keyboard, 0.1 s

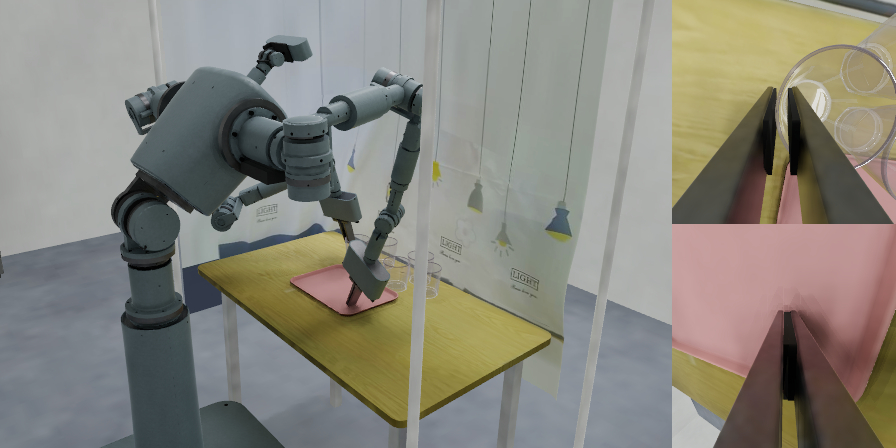R 47 846 1665, -26 90 35, 53 43 -73, 0. L 45 786 2008, 26 95 16, 72 -7 -69, 8. Camera 865, 0 34 94, 100 0 0

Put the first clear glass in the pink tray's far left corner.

L> r6 x8
